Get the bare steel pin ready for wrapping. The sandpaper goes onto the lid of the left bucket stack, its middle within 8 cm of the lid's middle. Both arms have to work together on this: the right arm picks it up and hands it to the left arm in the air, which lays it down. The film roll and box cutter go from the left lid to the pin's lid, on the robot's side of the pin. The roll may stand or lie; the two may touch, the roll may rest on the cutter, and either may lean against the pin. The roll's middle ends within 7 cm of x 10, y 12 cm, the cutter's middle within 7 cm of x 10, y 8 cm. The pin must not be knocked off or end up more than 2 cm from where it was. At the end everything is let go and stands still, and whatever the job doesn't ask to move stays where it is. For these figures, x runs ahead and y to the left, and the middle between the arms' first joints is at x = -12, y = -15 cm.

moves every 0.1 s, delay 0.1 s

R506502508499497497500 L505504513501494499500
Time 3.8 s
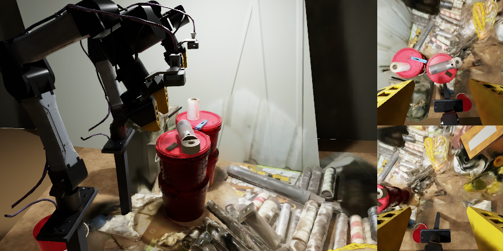C523 R485564395549587495490500401093 L496566531545589496490501401093

R511504516497495493500 L511508526502487499500
R511513535498490492494 L514518547502476501500
R508516549498488490494 L516527562502468503500
R505519560500486489491 L515535572500462505500
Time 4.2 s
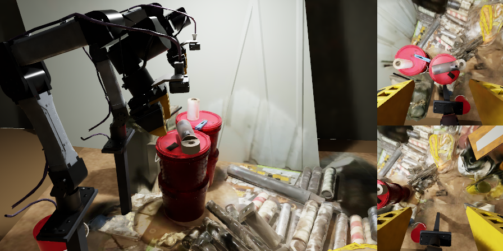C523 R486572406549587501503500400088 L498571542543590504508501400093

R505521563501486489494 L514538574499460506500
R506523564502487490492 L515538575497460504500
R507524565503487491495 L515538575497460503500
R508524566504488491492 L515542574497465502500
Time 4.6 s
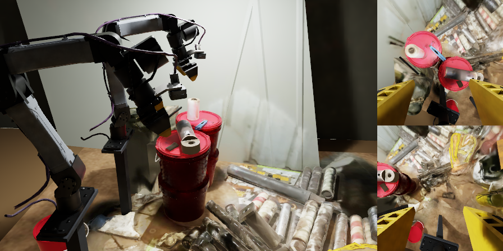C523 R485584429549586513526500403078 L502584565531594516547500412093

R507524567505488491495 L516544573497469500500
R507523569506487491493 L514544567499478499500
R508526571506487492495 L513543561500485498500
R509529572506487493492 L505536543500492501500
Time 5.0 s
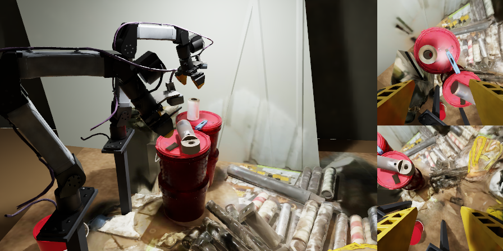C523 R482596452547584526546502411069 L505600586522596519568499427093

R508530573506486494495 L497533527498497504500
R508528573507486494492 L495521512498499503500
R507527574507485494495 L496513505
R505528574507486494493 L498507502
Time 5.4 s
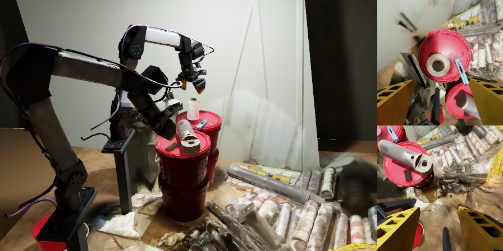C523 R482609474541584535562503421059 L504607592520596519572499431093

R503529575506486495500 L499506502
R500530574505489495500 L498506502
R499528575505491496500 L498506501
R499520573505495496500 L497506501
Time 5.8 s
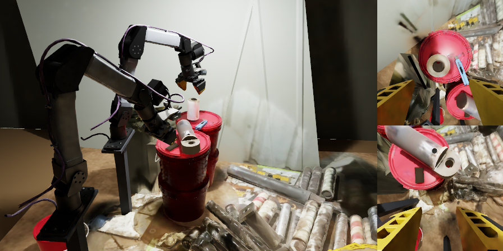C523 R478626494533586539574503432055 L505607593520596519572499430093

R500515569505499496500 L498505501
R500511554504502497500 L499504501
R499510540503503499500
R502503524502504499500
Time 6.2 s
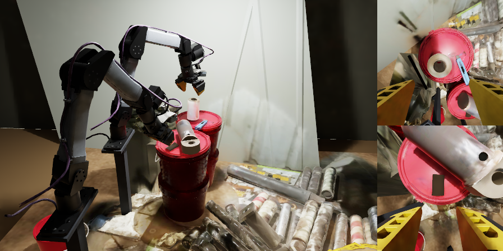C523 R475634511531586541577503436055 L504608593519597518571500430093

R505497515503504498500
R507493510503503497500
R506493509502503497500
R505494509502502498500
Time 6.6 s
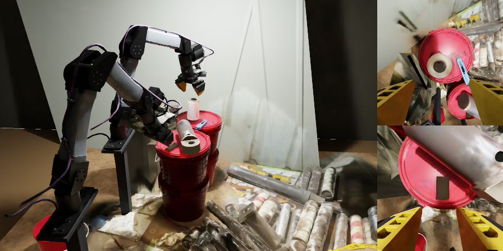C523 R475635512531586541576503435055 L504608593519597518571500430093

R505494509502502498500
R504495507502502498500
R502499504
hold
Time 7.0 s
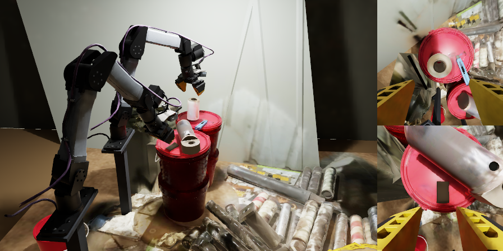C523 R476633514534584542575503434055 L504608593519597518571500430093

hold
hold
R501498501
hold
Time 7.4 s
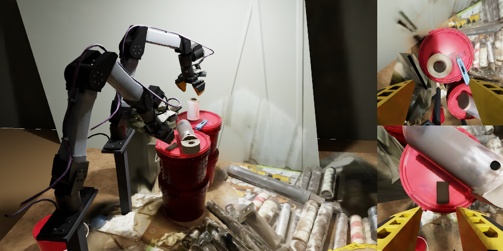C523 R476633514534584542574503433055 L504608593519597518571500430093

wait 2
R506505506503500499500
R511510513505500498500
R513520512504500498500
R513526507502500500500
R509522502500500500500
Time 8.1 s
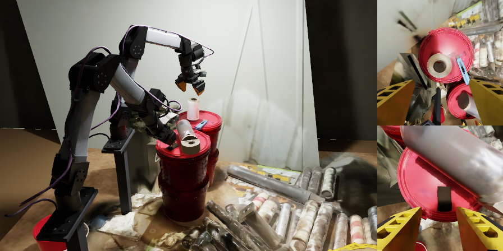C523 R478639518535583543574503433055 L504608593519597518571500430093

R507517499500499501500
R505512497499499501500
R503512495498499501500
R502510495
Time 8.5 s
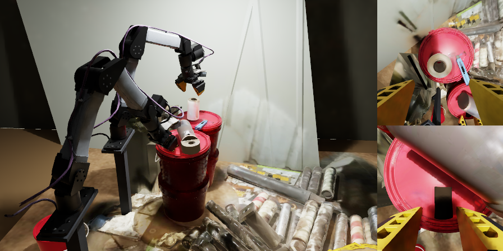C523 R479643518536583543574503432055 L504608593519597518571500430093

R501509495
R501509494498499502500
R501509494498499502500
R501509494497499502500
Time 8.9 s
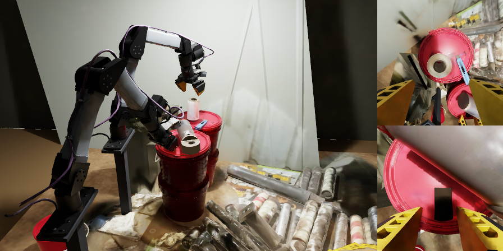C523 R480643518536583543574504432055 L504608593519597518571500430093

R500509494497499502500
R499509494497499502500
R497509494497499502500
R497509494497499502500
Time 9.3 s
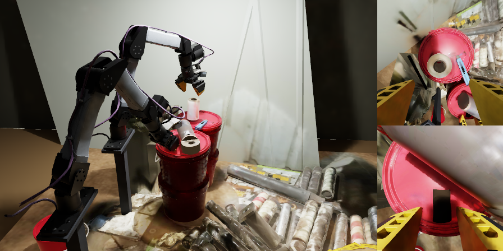C523 R480643518536582544574504433055 L504608593519597518571500430093

R497509494497499502495
R497509494497499502495
R496509494497499502494
R495509494497499502494
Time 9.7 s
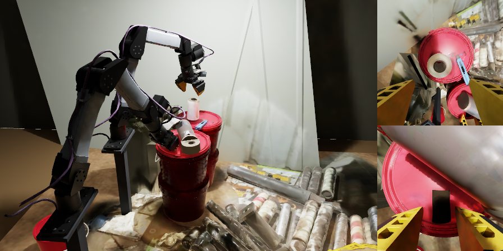C523 R481643518536582544574504433050 L504608593519597518571500430093

R495509494497500502494
R495509494497500502494
R495509494497500502494
R494509493497500502494
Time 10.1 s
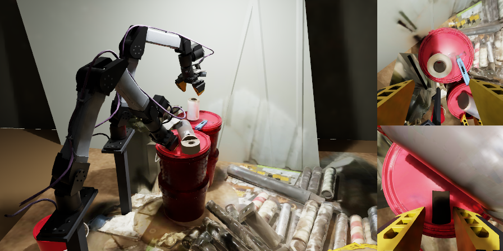C523 R481643518536582544574504433041 L504608593519597518571500430093

R494509493497500502494
R494508493497500503494
R494508493497500503494
R494508493497500503494
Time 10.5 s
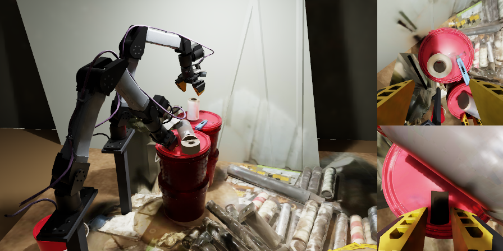C523 R481643519536582545574504433033 L504608593519597518571500430093

R494508493496500502494
R494508492496500502494
R494508492496500502495
R493508493496500503495
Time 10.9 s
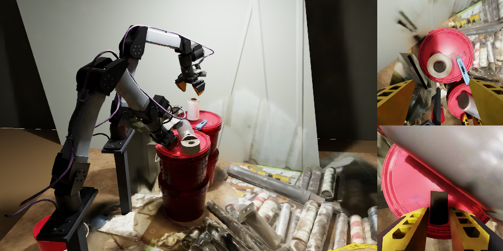C523 R481643519536582545574504433030 L504608593519597518571500430093

R493509493496500503507
R493508493496500503500
R493508493496500503500
R494508494497500503500
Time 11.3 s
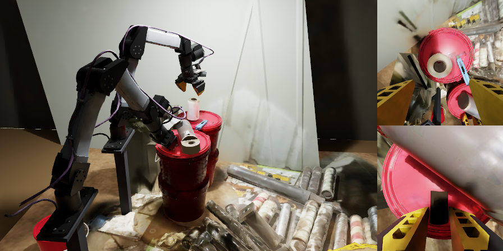C523 R481643519536582545574504433030 L504608593519597518571500430093

R495507494497500502500
R495507494497500502500
R495507494497500502500
R495507494497500502500
R487506487494500503500 L509508510503500497500
R479504481492500505500 L518516520505500494500
R476491475492500505500 L519531521505500495500
R472478469491500506500 L514546518503500498500
R481453466497499503500 L501553506498501503500
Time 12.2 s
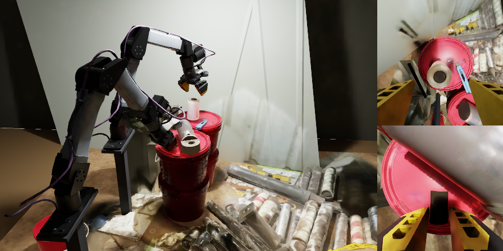C523 R478643514534585541574502433030 L509613598523595522571499430093

R495429469507499498500 L492551497495501506500
R513418464517498490500 L492534496496501505500
R527416459524497484500 L494521497498501503500
R529431447523496483500 L497512499499501501494
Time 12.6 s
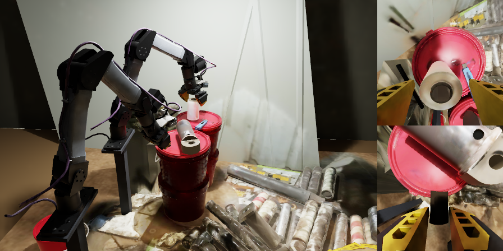C523 R477630497533585540574503432030 L508623597519596519572499430093

R526441445521493483500 L497511498499502501494
R522445449520492483500 L496512497499501502489
R521445452519491481500 L495512497499501502489
R521449465515492481500 L495510497499501502489
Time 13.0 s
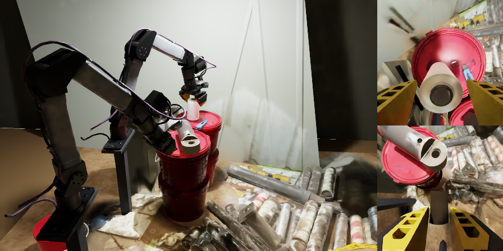C523 R483624472539579548572506431030 L507624597519596519572499430079

R520454474511494480500 L498506499499501501489
R514461492509493483500 L499503501500501501489
R507467503508493486500 L500502501500501500489
R506468510508494487500 L500501500500500500489
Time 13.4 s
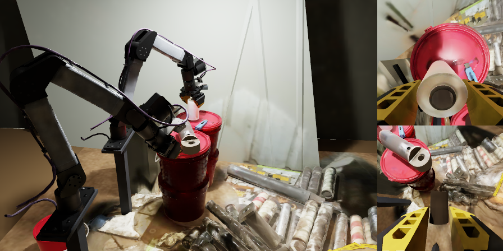C523 R486620463542575551574504433030 L507626597518597519571500430063

R506468510508496488500 L500500500500500500489
R507469508508497488500 L500500499500500500489
R507469508508497488500 L500500499500500500494
R508471508507498489500 L500500499500500500494
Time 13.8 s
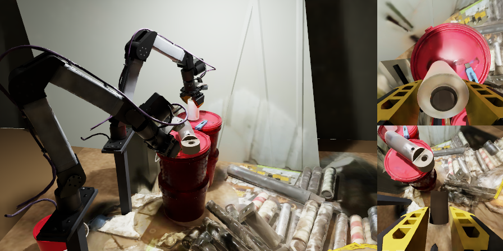C523 R486618464543572554576504435030 L507626597518597519571500430061

R508478506505499491500 L500500499500500500494
R506487504503500494500 L500500499500500500504
R504493502502500497500
R502496501
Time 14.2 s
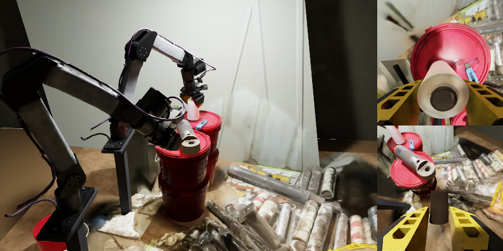C523 R488613466548566558577501436030 L507626597518596519571500430061

R501498500
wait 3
L492491490498500503500
L483483481495500506500
L473467470496500505500
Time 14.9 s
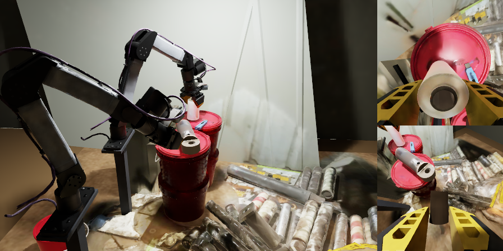C523 R488612466548566558577501436030 L506626597518597518571500430061

L466452461498500503500
L455450451500499500500
L452455449503499496500
L443470446502498498500
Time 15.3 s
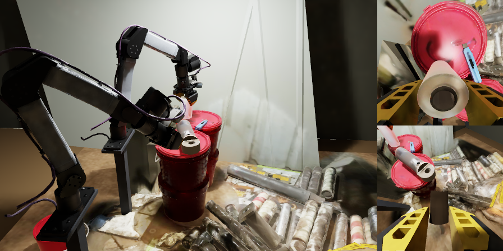C523 R488612466548566558577501436030 L494617584516597516570500428062

L437481443500498501500
L437487444500498502500
L438488446501497502500
L460491446504497498500
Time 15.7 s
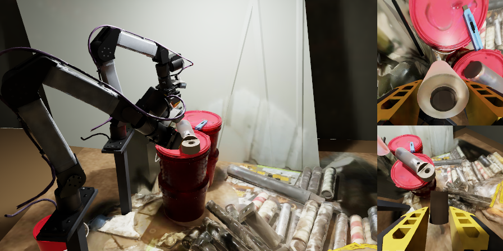C523 R488612466548566558577501436030 L474615565515598515569500428061

L481496445507496495500
L511505446505496493500
L529510452502493491500
L523515470501489495500
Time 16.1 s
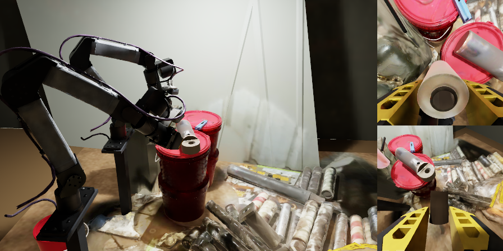C523 R488612466548566558577501436030 L472618544518597516563501422061

L513517485500487498500
L506508499501488497500
L505499504502491496500
L507492505503494495500
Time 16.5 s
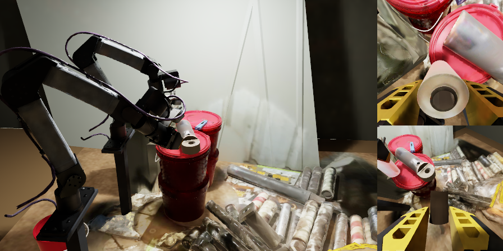C523 R488612466548566558577501436030 L473625539515598515568501427061

L508490505503496495500
L506491504503496496500
L506491504503497496500
L506491504503498496500
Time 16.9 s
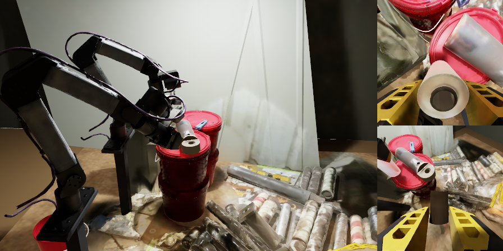C523 R488612466548566558577501436030 L474625539515597516570501429061

L505491503502499497500
L505492502502499497500
L505492501501500497500
L505493500
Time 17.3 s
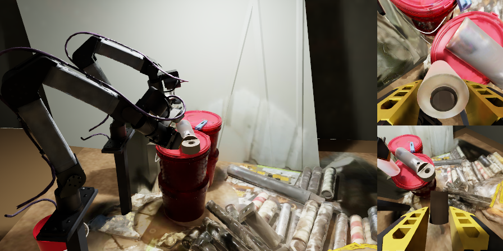C523 R488612466548566558577501436030 L474624540517597518571501430061

L504495500
L501498500
hold
hold
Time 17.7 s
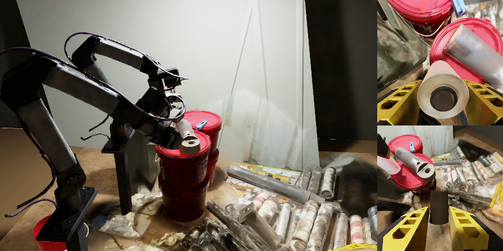C523 R488612466548566558577501436030 L475623540519596519571500430061

hold
L503504500500500498500
L508507501500500496500
L503512500500500499500
L496518499500500502500
R504496501501501497500 L492519499499500504500
R507492503502501495500 L490518499499500505500
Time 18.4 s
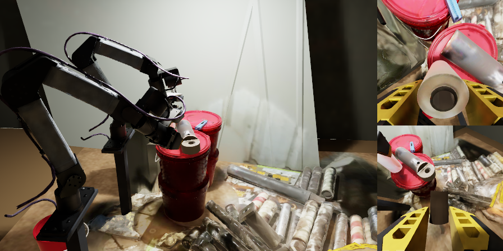C523 R488612466548566558577501436030 L477623540521596519571498430061

R512487516504501492500 L487515498499500507532
R516483529507501488500 L482516498499500509532
R518482551511500486500 L477504497499500511519
R518486568513500486500 L472492496498500513500
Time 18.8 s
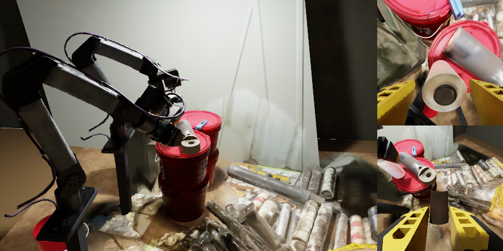C523 R489609472550560562579499438030 L477624540521596519571499430092

R518488578515500487500 L474468496498500512500
R519485582517502487500 L479446496497500509500
R520482583519502487500 L500444506495494508500
R519481584520502487500 L516454515492488511500
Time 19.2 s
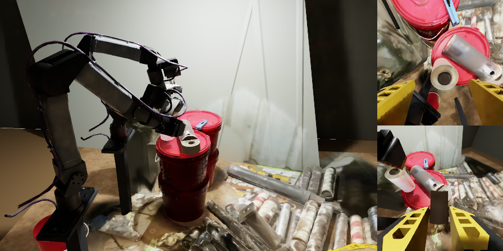C523 R491610498549549572583499444030 L477606541522595520571498430092

R520490581517502490500 L536481522488485515494
R520498579513502493500 L551503522485484516494
R524506571507502497500 L553516512485488515489
R527512564503503499500 L552514504485492513489
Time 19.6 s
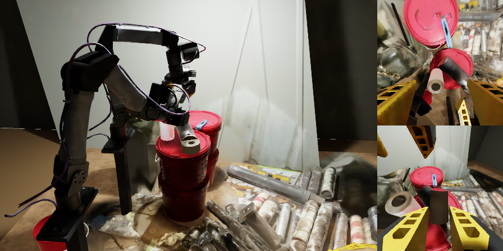C523 R496610525548538579585500448030 L497599552511598517582501442084

R527508550503504499500 L544511499488495508489
R523508538502504499500 L536513499490497506489
R512513520500504501500 L513515495492498507489
R506517509499504502500 L499514493492498508489
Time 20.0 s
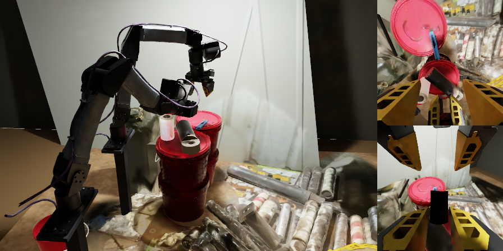C523 R504606539550531581585499448030 L514598554511598513583498445066

R501521503498504503500 L491515491493499508489
R500522502497504503500 L490515491493499508490
R500522502497503502500 L491515492493499508494
R500522503497503502500 L491515493493499508500
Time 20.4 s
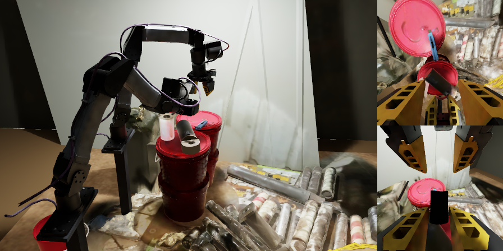C523 R504606539550531581585500447030 L514598554510599512584498445053

R500518502498503502500 L492514493494499507500
R500510502 L494510495496500505500
L496505497498500503500
R502496500 L496503499
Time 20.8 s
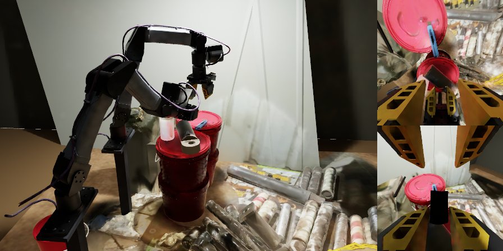C523 R504612540551535579584500445030 L512601552505600508584500445053

R501496500 L497503500
R501496501 L498503500
R501496501 L499503501
R501496501 L499503501
R501497500 L499503501
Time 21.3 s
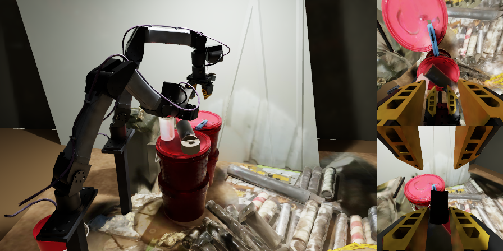C523 R504611540552535578584500445030 L512601552505600507584500445053

L499502500
hold
hold
hold
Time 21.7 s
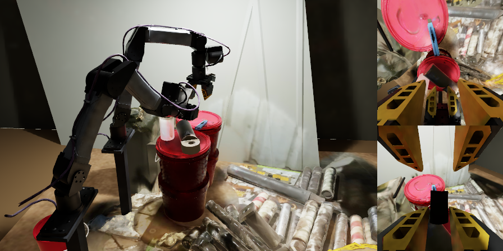C523 R504611540552534578584500445030 L512602552504600507584501445053

hold
hold
hold
hold
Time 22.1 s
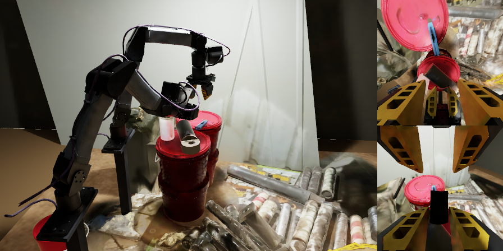C523 R504611540552534579584500445030 L512602552504600507584501445053

hold
L501505496499500498500
L502509492498500497500
L500513487498500497500
L501509485498500495500
L497505483498500495500
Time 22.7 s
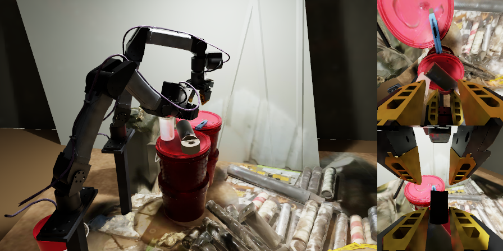C523 R504611540552534579584500445030 L508609550497600504584505446053

L494500483498500496500
L498493489499499494500
L504489493500499493500
L506488496501500493495
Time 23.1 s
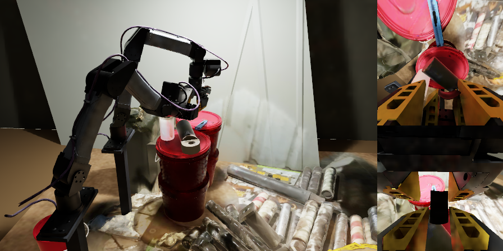C523 R504611540552534579584500445030 L505613546495600502584505446053

L506488497501500493495
L506487497501500493492
L505488498501500494492
L504489498501500495492
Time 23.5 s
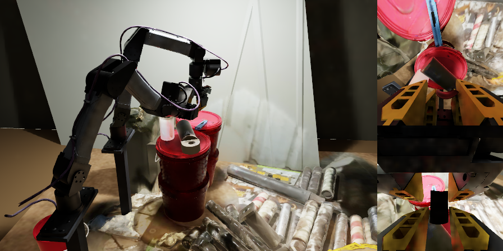C523 R504610540552533579584500445030 L506611545498600502584503446043

R499502499 L502492500501500497492
R499502500 L501496500500500498492
R499502499 L500498501500500499492
R500502499 L500499501500500500492
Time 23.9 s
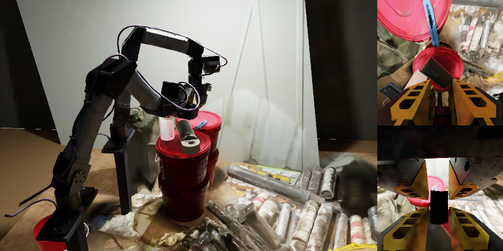C523 R504610540551533579584500446030 L507610545501600502584500446032

R500503499 L499499501500500500492
R500503499 L499499501500500500492
R500503499 L499499501500500500495
R500502499 L499499501500500500506
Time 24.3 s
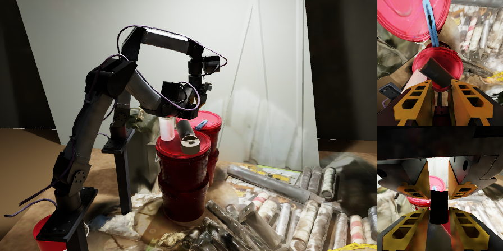C523 R504610540551533579584500446030 L507610545502600502584500446030

R500502499
R500502499
R500502499
R500502499
R500502499
R500502499
R500502499
R500502499
R500502499
R500502499
R500502499
R499502499
R499502499
R500502499
R500502499
R500502499
R500502499
R500503499
R500503499
R499502499
R500502499
R500502499
R500503499
R499502499
R499503499
R500502499499500500526
R500501500500500500526
